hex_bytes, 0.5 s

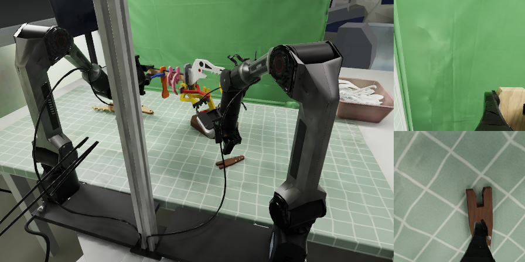R 82 462 644, -7 100 7, -38 -9 92, 52. L -179 321 942, 44 2 90, -6 -100 5, 24. Camera 531, 0 54 84, 100 0 0

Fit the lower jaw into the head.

77778581E8A67C671B7BD800800800800800800FFF
